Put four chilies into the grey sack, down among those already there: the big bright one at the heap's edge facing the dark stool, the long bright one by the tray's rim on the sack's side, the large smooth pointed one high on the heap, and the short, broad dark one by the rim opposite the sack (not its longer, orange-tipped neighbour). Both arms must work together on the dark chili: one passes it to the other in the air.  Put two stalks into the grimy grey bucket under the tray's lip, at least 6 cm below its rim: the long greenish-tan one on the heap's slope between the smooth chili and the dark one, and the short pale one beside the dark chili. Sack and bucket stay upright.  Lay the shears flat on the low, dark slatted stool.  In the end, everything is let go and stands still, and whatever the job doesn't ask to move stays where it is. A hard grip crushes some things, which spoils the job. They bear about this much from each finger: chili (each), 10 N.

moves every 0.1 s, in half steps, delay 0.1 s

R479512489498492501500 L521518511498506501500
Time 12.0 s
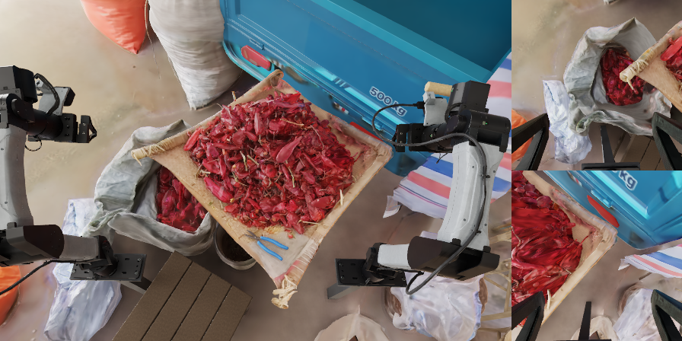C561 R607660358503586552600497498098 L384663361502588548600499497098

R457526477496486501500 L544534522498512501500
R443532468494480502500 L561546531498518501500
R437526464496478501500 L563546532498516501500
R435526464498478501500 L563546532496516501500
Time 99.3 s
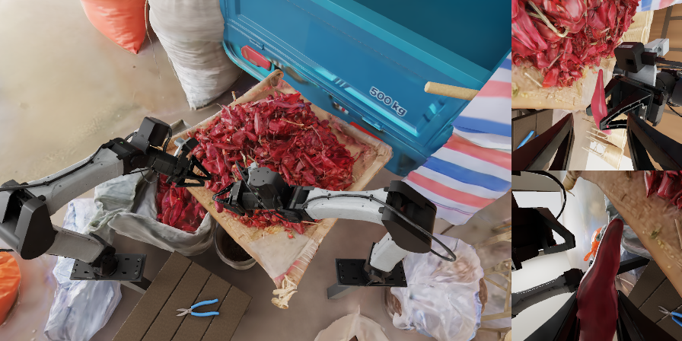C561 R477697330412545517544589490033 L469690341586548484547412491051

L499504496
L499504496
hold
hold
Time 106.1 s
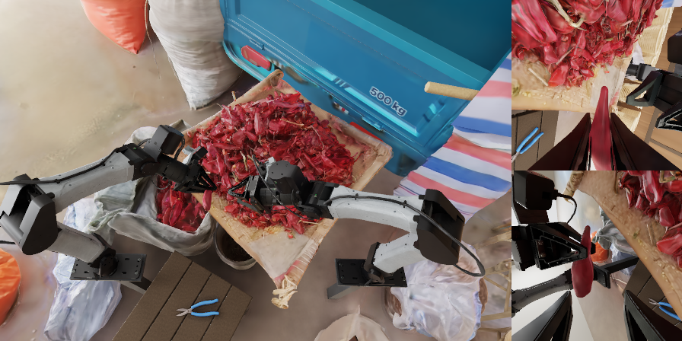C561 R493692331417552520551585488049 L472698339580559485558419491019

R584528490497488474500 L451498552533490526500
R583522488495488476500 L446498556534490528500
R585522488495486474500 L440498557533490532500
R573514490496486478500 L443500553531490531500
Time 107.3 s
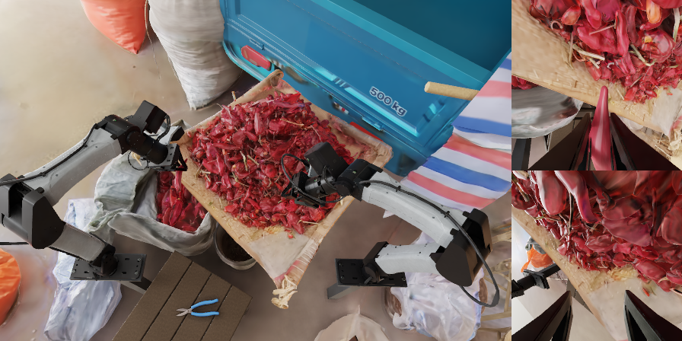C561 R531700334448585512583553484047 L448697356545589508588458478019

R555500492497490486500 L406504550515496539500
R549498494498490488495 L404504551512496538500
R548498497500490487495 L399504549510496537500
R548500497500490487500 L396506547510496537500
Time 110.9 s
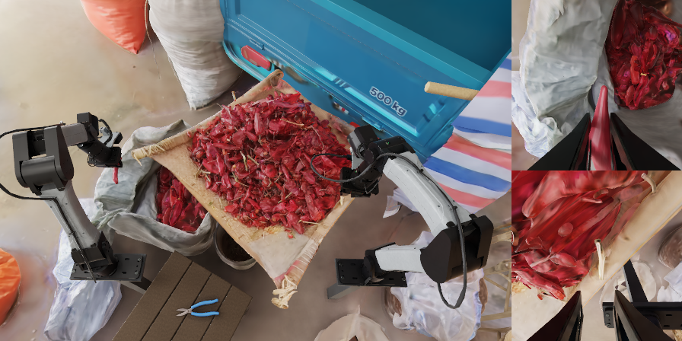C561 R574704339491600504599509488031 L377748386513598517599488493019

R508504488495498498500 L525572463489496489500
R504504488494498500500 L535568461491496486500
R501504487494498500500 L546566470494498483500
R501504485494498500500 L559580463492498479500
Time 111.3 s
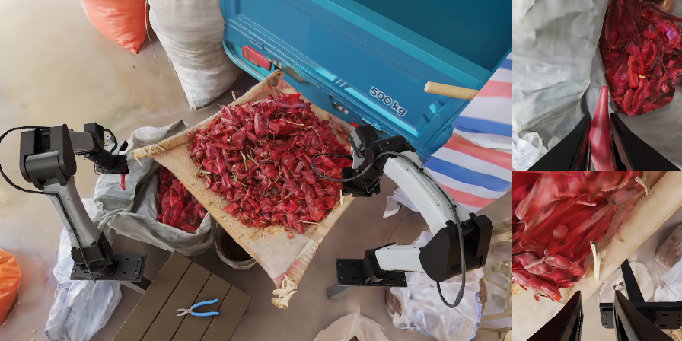C561 R575704340492600504599508489031 L382758385519597518598482492019

R499504485494500500500 L549564458489498483500
R499504485494500500500 L550560456489498481500
R498504490 L552560461492498479500
R499504492 L560572456493500475500
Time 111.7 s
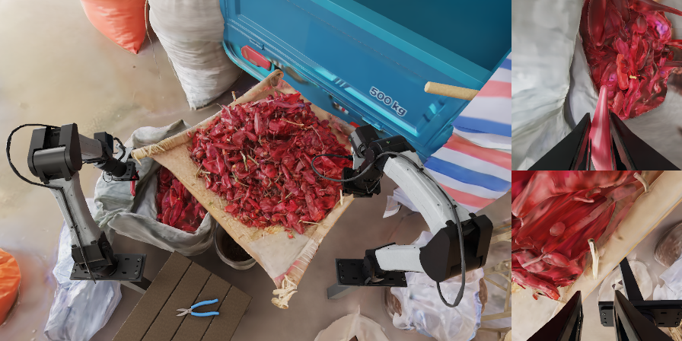C561 R575704339493600502599508489031 L389767383528594517596474489019

R497504493 L550558451488498479500
R498504494 L553554453490498478500
R498504494 L556556462493500477500
R498504494 L565568452492500473500
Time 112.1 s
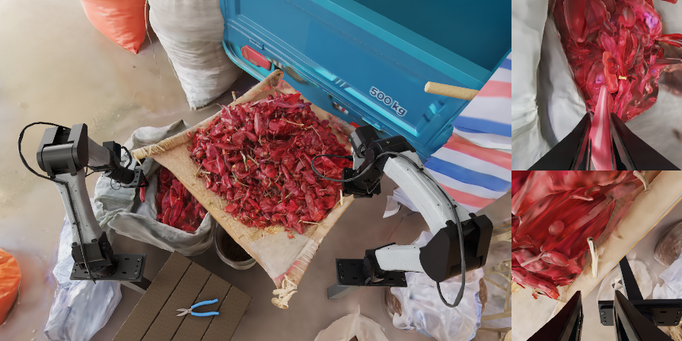C561 R575704339493600502599507489031 L397776381538591518592464487019

R498504494 L551554449487500477500
R499502496 L550552451487498477500
R500504496 L551552464493498475500
R501504497 L554558463493500475500
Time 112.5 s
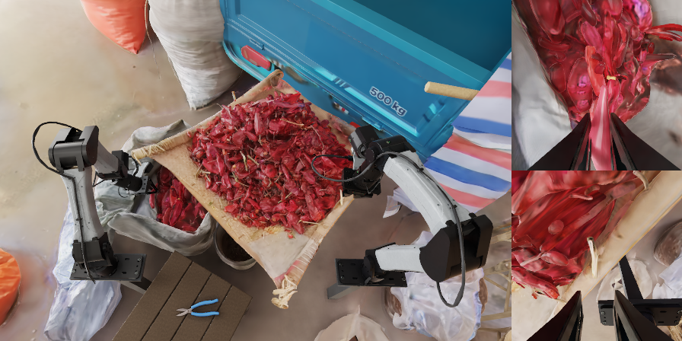C561 R575704339493600502599507489031 L405785377548586516587454484019

L548548463490500478500
L538536475493498481500
L531528491498496484500
L525528493497496486500
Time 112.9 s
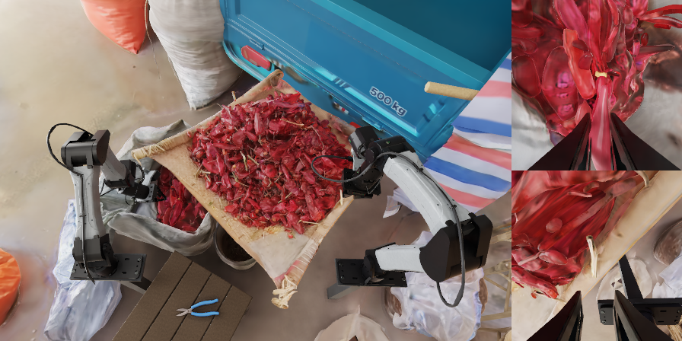C561 R575704338493600501599507488031 L411793374557581514582445484019

L522526485493498488500
L519522487494498489500
L515518488497498491500
L515516490497496491500
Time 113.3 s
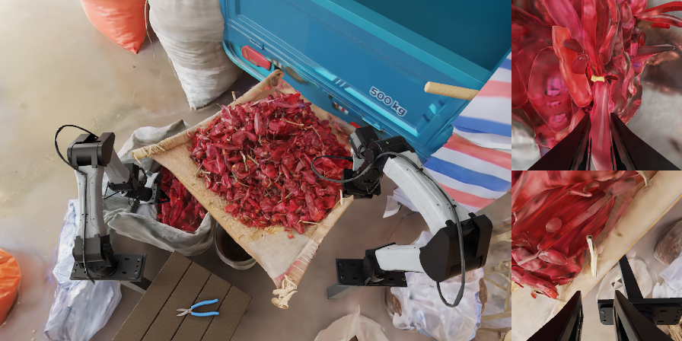C561 R575704338493600501599507488031 L414797373561578514579441483019

L515516488495496491500
L514516486495498491500
L512514487493498494500
L508510488494498496529
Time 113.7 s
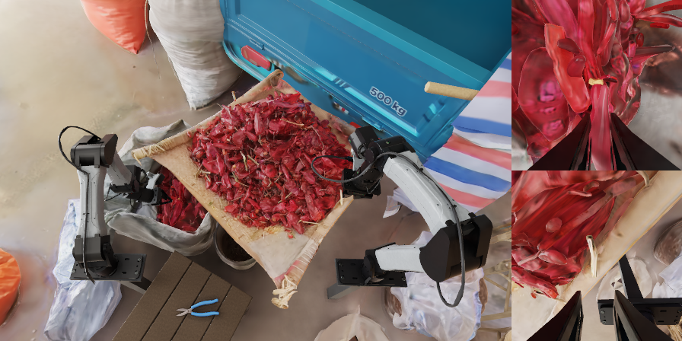C561 R575704338493600501599507488031 L415799373564576513577438483019

L507506489495496498530
L502504489495496498515
L501504487495496498500
L503504484493496498500
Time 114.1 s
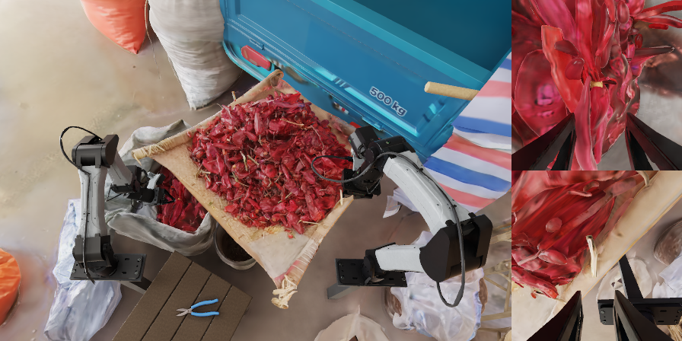C561 R575704338493600501599507488031 L416799374564575514576438483048

L501506485494496500500
L501506485496498500500
L501504485
L501504487
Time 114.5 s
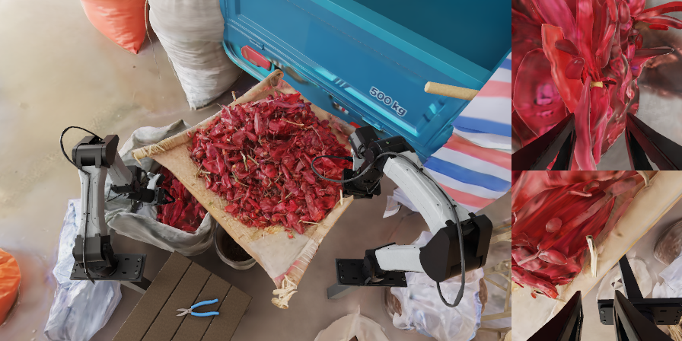C561 R575704338493600501599507488031 L416799373564575514576437484048

L501502491
L500500496
hold
hold
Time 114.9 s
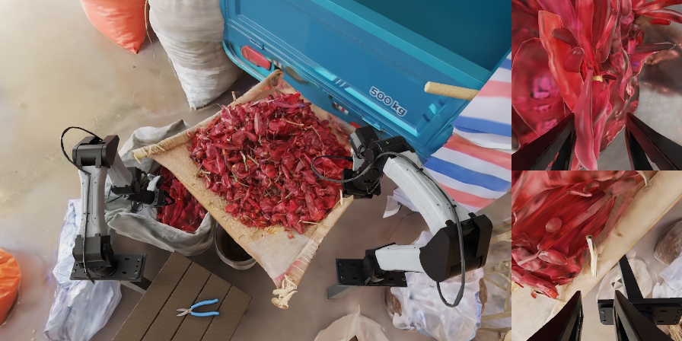C561 R575704338493600501599507488031 L416799372565575513576437485048

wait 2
R495514498500496500500
R492528496500492500500
R490538497501490502500
R488540496501488502500
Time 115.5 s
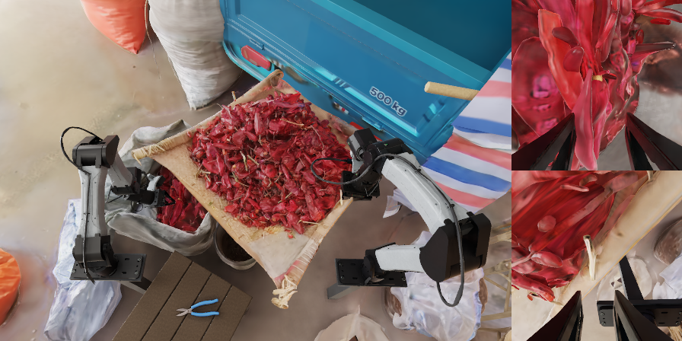C561 R575709337493600500599507489031 L416799372565575513576437485048

R488542496501490502500
R490544497501492502500
R491536499500494500500
R494528500
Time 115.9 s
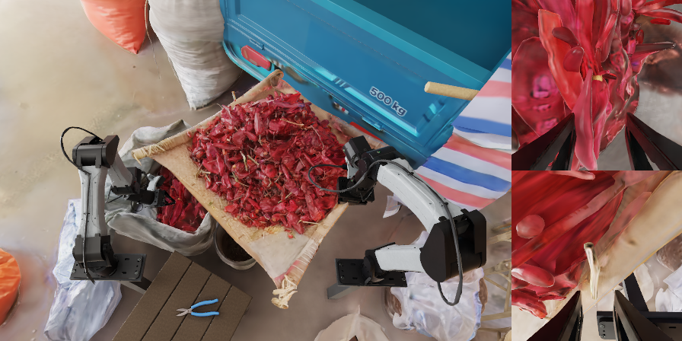C561 R574716337492600500599508492031 L416799372565575513576437485048

R494516502
R496508501
R496506501
R496506501
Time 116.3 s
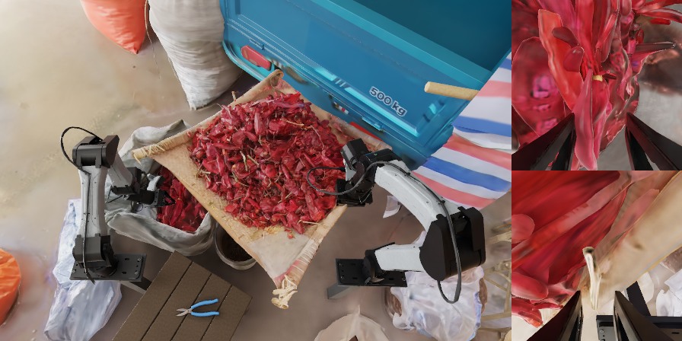C561 R574717337492600500599508492031 L416799372565575513576437485048

R496504501500496500495
R496504501500496500495
R498504501500496500495
R498506501500498500495
R500506500500498500495
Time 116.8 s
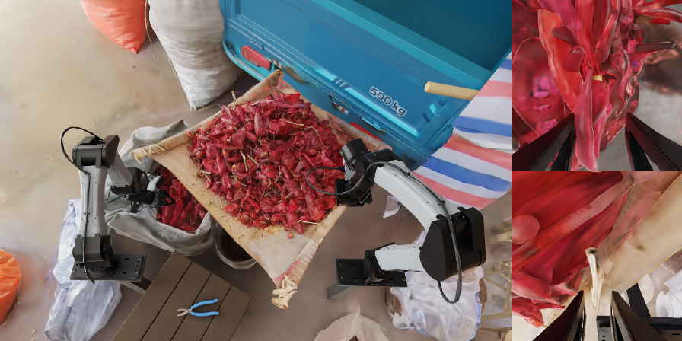C561 R573717337492600500599508493023 L416799372565575513576437485048

R499506498499498498495
R501506497497498499495
R501506497497498499495
R501506497497500499495
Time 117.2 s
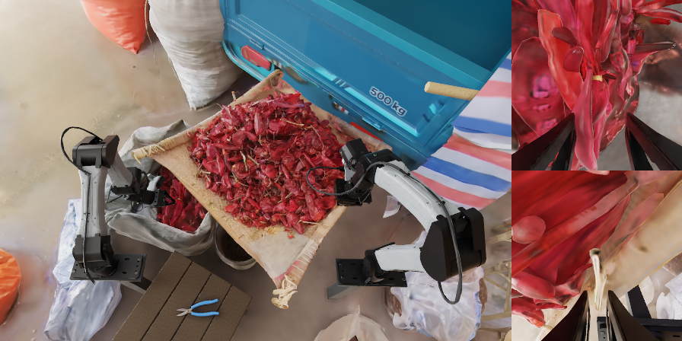C561 R573717337491600501599509494017 L416799372565575513576437485048

R501506497497500499495
R503506497497500499495
R505506496497500497495
R507506497499500496495
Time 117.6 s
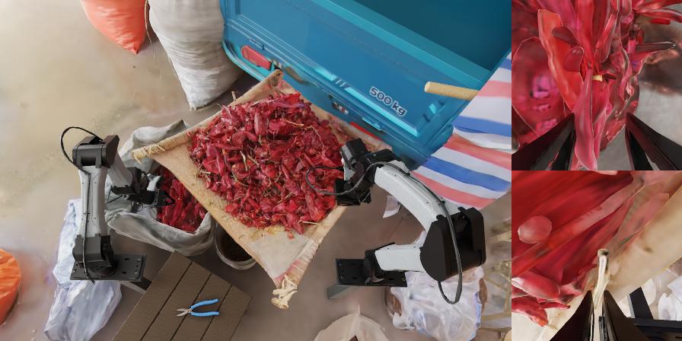C561 R572717337490599501599510494011 L416799372565575513576437485048

R507506497499500496495
R505506496497500497495
R505506496497500497495
R504506499497500497495
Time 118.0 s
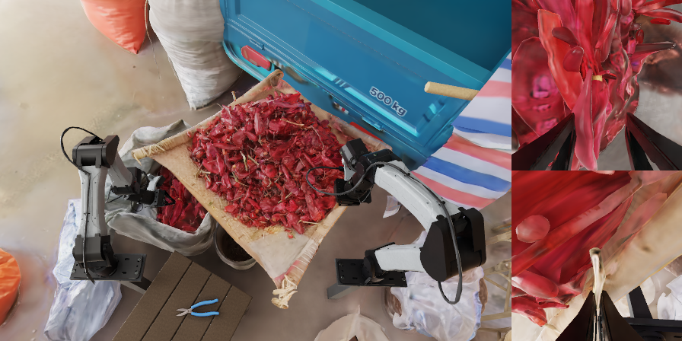C561 R572717337491600501599510494007 L416799372565575513576437485048

R506496498497500497508
R506484498
R504462499
R505440502
R500422517509500501500
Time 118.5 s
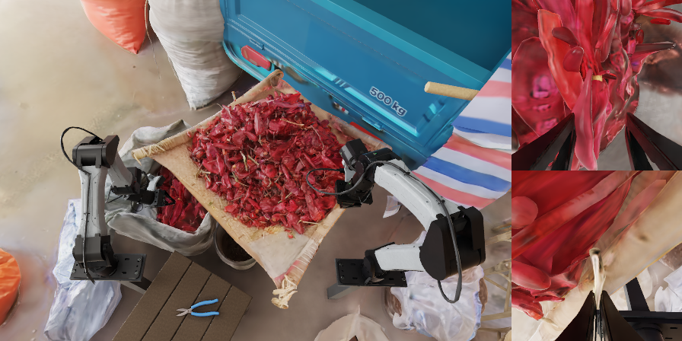C561 R573715334493600495600507494007 L416799372565575513576437485048

R498416522511500502500
R501438519511500502500
R500458517511502502500
R502472512509502501500
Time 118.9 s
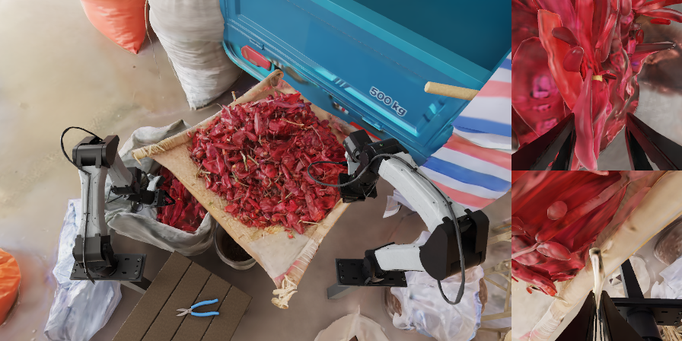C561 R573707336492600497600508494007 L416799372565575513576437485048

R502474512509502501500
R501474515509502501500
R501474515509502501500
R502480510507502502500
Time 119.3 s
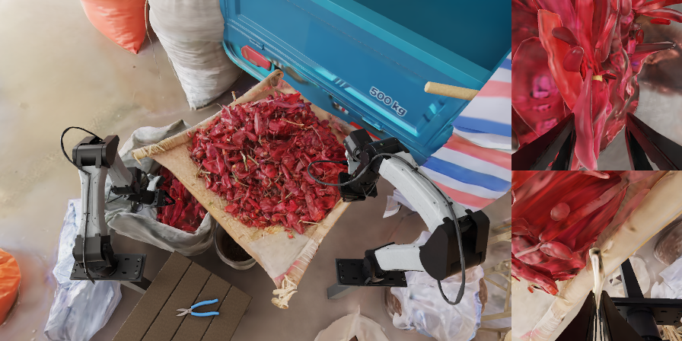C561 R573706337492600498599508495007 L416799372565575513576437485048

R504488505
R503492503
R503496501
hold
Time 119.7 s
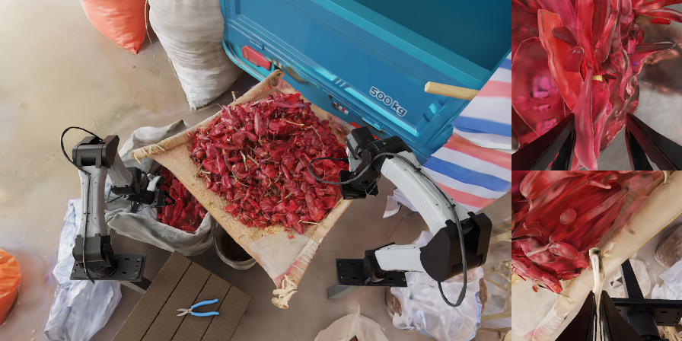C561 R572704337491600500599509495007 L416799372565575513576437485048

hold
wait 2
R484498514508506499500 L482478498498500501500
R467494527516510496500 L466456494
R446496537518518497500 L458428501498498505500
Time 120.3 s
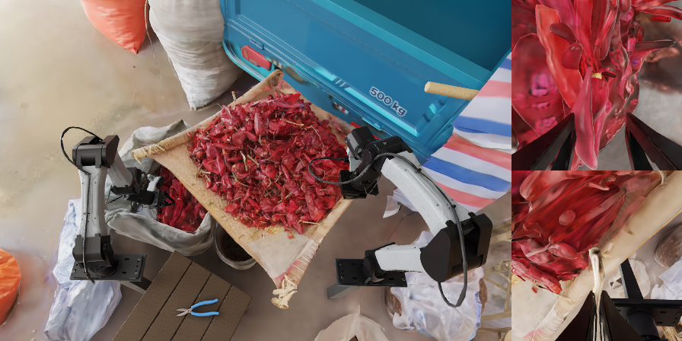C561 R571704339492600503599508494007 L416798368565576509576436487048

R431500543517522500500 L452412520503498509500
R427508544513528500500 L453408524503498514500
R451510529506524498500 L464438518502498512500
R457510522498524501500 L457446510500496511500
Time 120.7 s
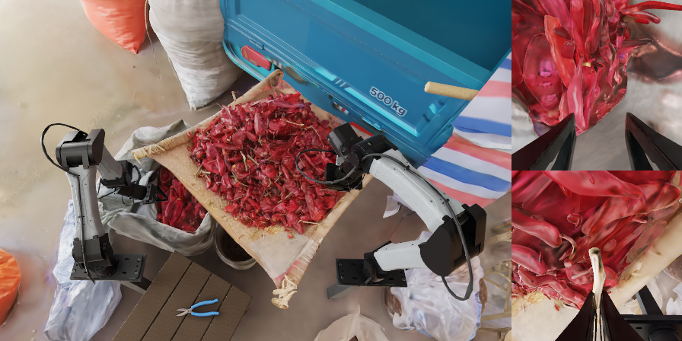C561 R561703345492599513599509488007 L410784371562578510578439487048

R455508521493522505500 L451442499495496510500
R443508524488520509500 L441428503496496512500
R454510515490514508500 L452442516503496509500
R462508506486510509500 L451444512503496509500
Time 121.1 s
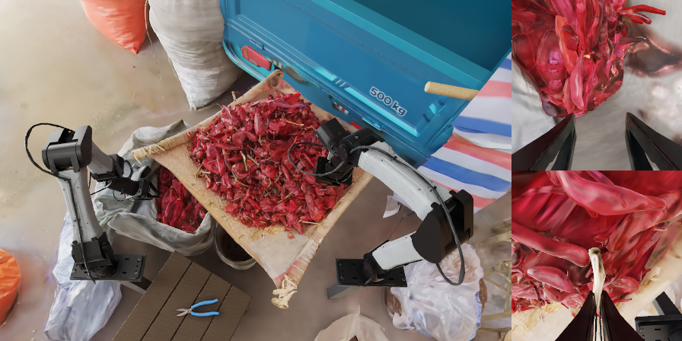C561 R556703349492599511597510478007 L405775370560580507580441491048

R466508500483508511500 L447440501498496507500
R466510500479506512500 L437428502498496507500
R473512495482506509500 L448444515507496508500
R473510495482504509500 L451440518509498507500
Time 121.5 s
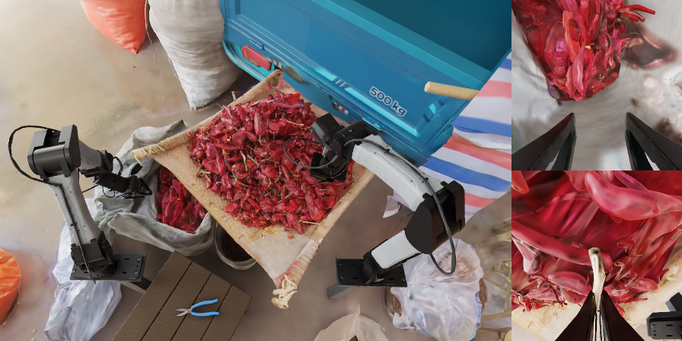C561 R552703350488599506596513476007 L399766367559580505581441495048

R474508499480506510500 L454430509504498505500
R473510502479506512500 L446416505504496505500
R478512499482506509500 L452438520511498507500
R478510498482506509500 L463434514511498507500
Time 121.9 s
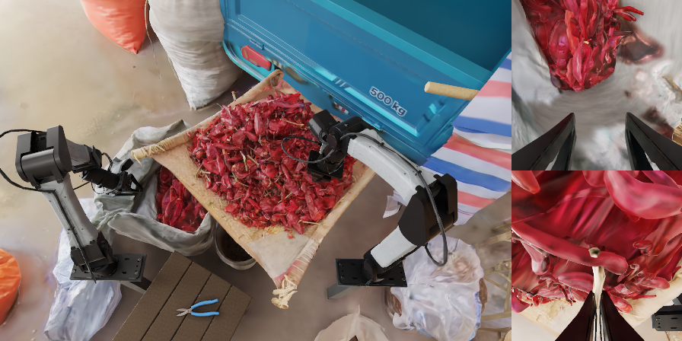C561 R550704351485599499596514474007 L394756365559580505580441497048

R475508501481506511500 L473426502504500505500
R471510502479508512500 L474410495504498505500
R477512500483506511500 L473432508509498507500
R472510500485508512500 L481434507509498507500
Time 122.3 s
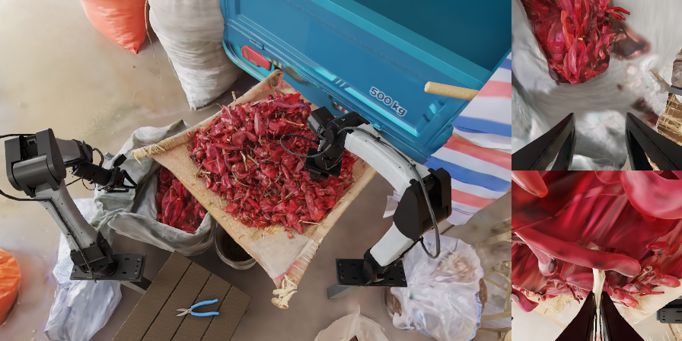C561 R547703351482598493595515471007 L393745363560580504580441497048

R467508502484508514500 L492428496504500505500
R460510502483510517500 L497412493504500505500
R464510501486508514500 L493432503507498506500
R458510501489508517500 L501436504508498505500
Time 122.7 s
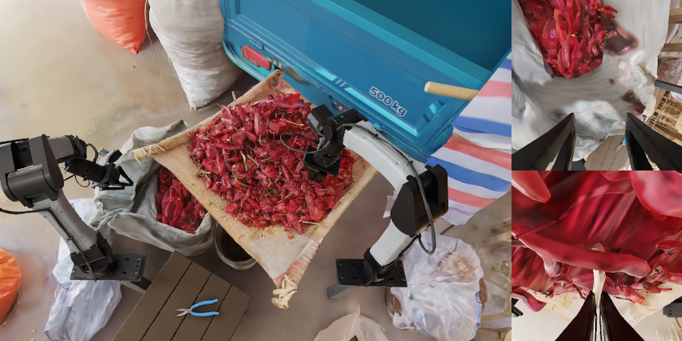C561 R546703351479597490593516466007 L394734360559580504580441496048

R450510504491508521500 L517432494
R442510505492508524500 L530418489503500503500
R448510502492504520500 L521438494
R441514503497504520500 L530448495
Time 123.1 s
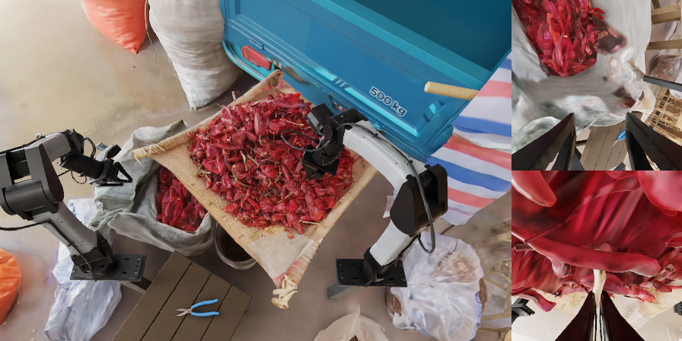C561 R544703352475596491590520460007 L398724358558581504581442493048

R432516500499504520500 L545448494499496498500
R422518497503504520500 L562438488
R436518488499500515500 L543452490498494494500
R450524476494502507500 L548460486495492491500
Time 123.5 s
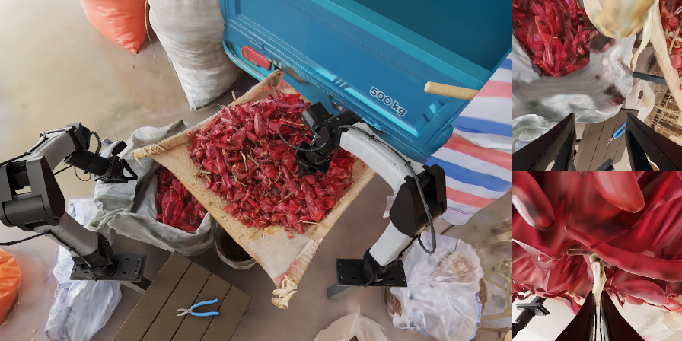C561 R535702356466594498587530460007 L406717357558581505581443489048

R454526474497504503500 L560464484492494490500
R450530474501506502500 L577456478494496489500
R467528474497506499500 L556466483495494491500
R468522476499506498500 L556470483492492490495
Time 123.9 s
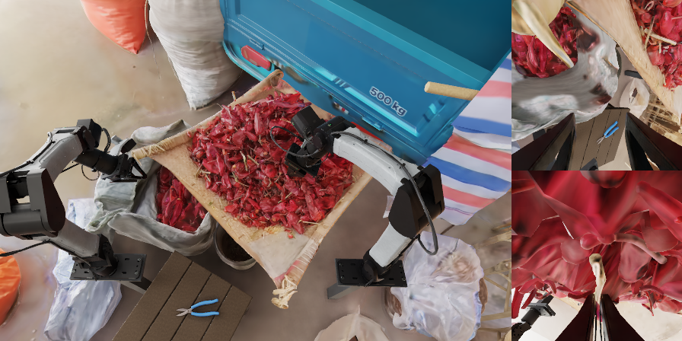C561 R529704355465593503585533460007 L416711354561579503579440487048

R460520479503506501500 L563472481489494487495
R449518478507504502500 L578468480491496486500
R456518478 L555474486491492488500
R449516478504500505500 L556474483491492486500
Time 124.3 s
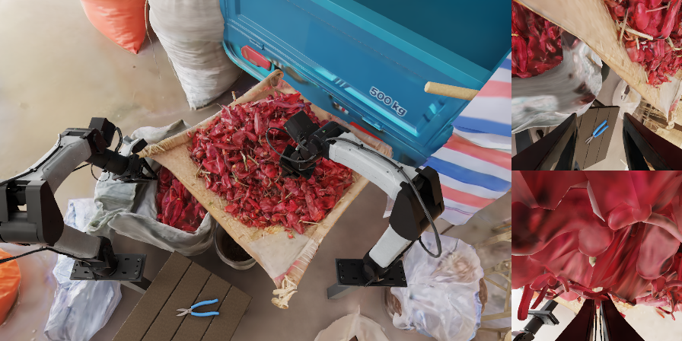C561 R525704355466594510584535458007 L426708351564577500576436486044

R441514479505498509500 L564472483488494485500
R431512481509496512500 L573468479489496483500
R431512476511494513500 L575466478487496481500
R442516475511496513500 L577464478486496480500
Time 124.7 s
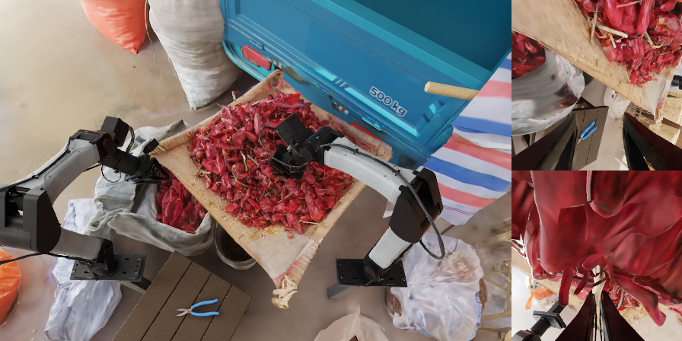C561 R516701356459589519582545463007 L437704349569572499571431485044

R458520473507498508500 L564470478485496482500
R448510464510494515500 L564468476482496481500
R442506458514492520500 L568466477482498479500
R459506464510494515500 L552472480484498485500
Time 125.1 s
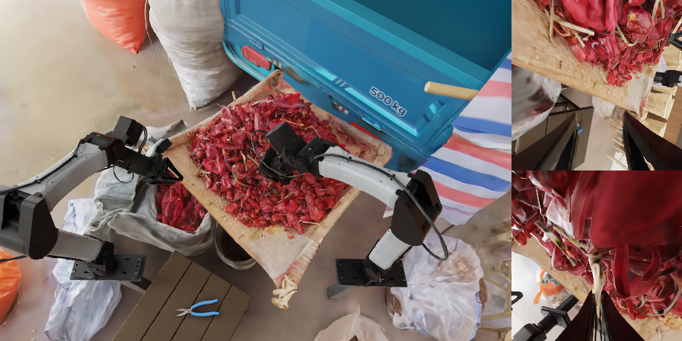C561 R506701354449582526577557472007 L449700347576565495564425485044

R459508458506494517500 L547474478482498485500
R447508456507492523500 L551470481484498485500
R455512455504492518500 L541474485486500486500
R456512446499490520500 L538476482482500487500
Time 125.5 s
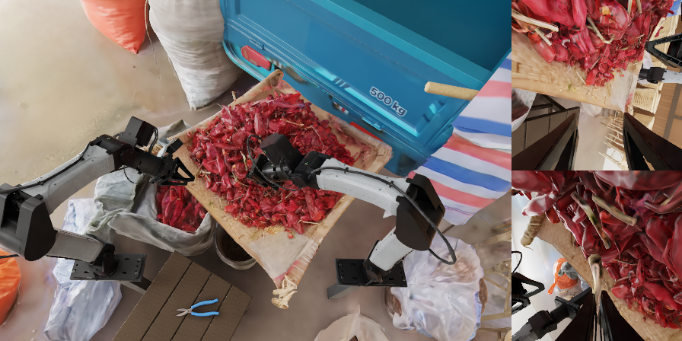C561 R497700350438573530570568480007 L457697344580559490558419486044

R449508442499488526500 L539476485484500487500
R456508444498488522500 L536478487488500490500
R458512434493486522500 L529482487486500490500
R461510436493486522500 L526484490486498492500
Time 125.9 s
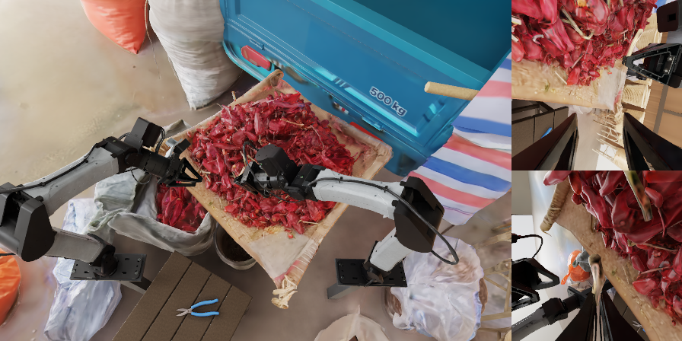C561 R489698345427561530560579487007 L463694342583554487552416487044

R460510434491484521500 L524486491487500494500
R472514442490486514500 L518492491486498497500
R479516448491488510500 L514492497488498496500
R482522451490488508500 L513494500490498497500
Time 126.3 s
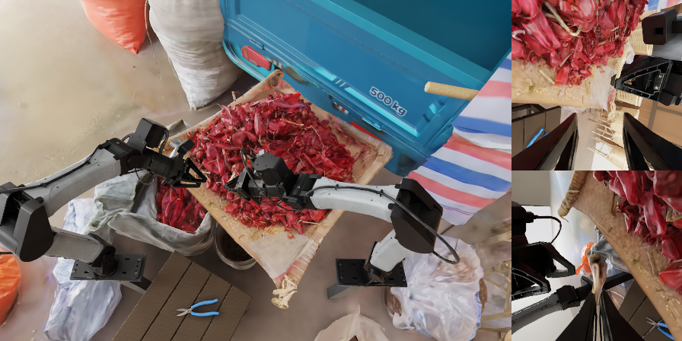C561 R483696339418552526551585490007 L466692341585551486550414489044

R483522453490490508500 L510496498490500497500
R486526458491490505500 L510496498491500499500
R487530460491490503500 L511498500491498499500
R488530462490490502500 L511496500493498498500
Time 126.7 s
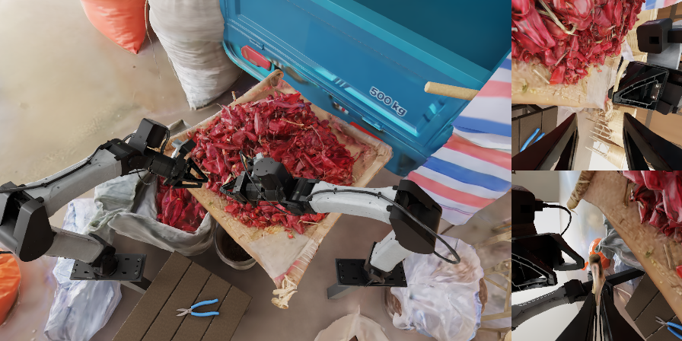C561 R480694337415546524545589492007 L467691340585550484549413489044

R487532460490490502500 L510496503493498498500
R487536460490490502500 L509498501493498498500
R491540465490490497500 L507498502493500498500
R495544470491492493500 L504500500491500499500
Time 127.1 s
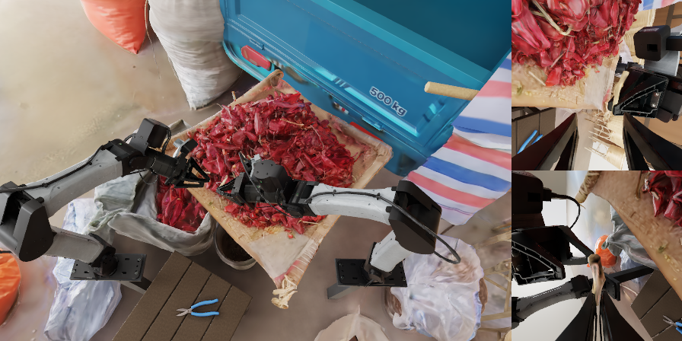C561 R478692335412542522541591493007 L469691340586549485547413489044

R498544473491494493500 L503502501492498501500
R498542473491494493500 L503500501492498501500
R499542475491494493500 L503500501494498500500
R499542475492494495500
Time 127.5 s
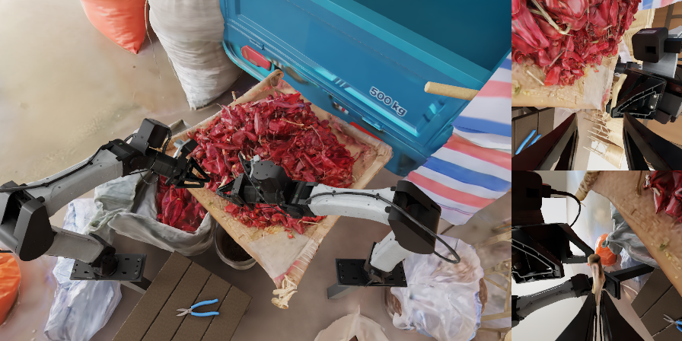C561 R478693334412543521542590492007 L469691340586548484548412491044

R499536481493494494500
R500522487495496498500
R498506494
hold
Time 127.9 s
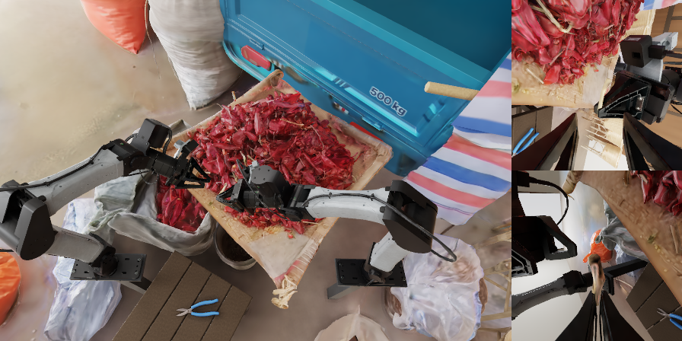C561 R478698331413545518544589490007 L469691340586548483548412493044

hold
hold
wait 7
L515506501512506498500
L529514498522512496500
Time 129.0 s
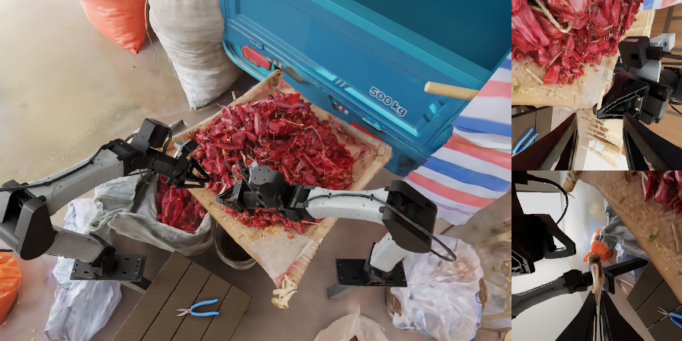C561 R478698331412545518544589490007 L470691340586547483547412491044

L535522496529516498500
L534530494533516498500
L528534496526510501500
L519538495513504506500
